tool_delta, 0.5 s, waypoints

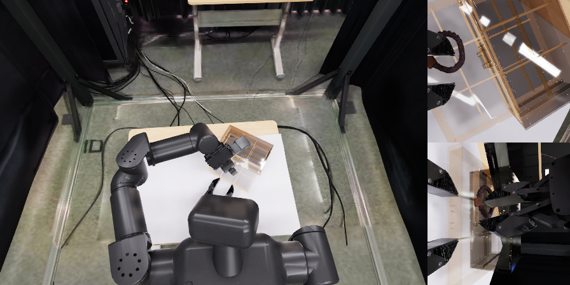R 50 1139 383, 47 21 86, 88 1 -48, 32. L 75 1103 440, 25 95 17, 57 0 -82, 6. Camera 1206, 0 89 46, 100 0 0

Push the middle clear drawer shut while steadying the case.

R500500500500500500468 L497499511500500499516
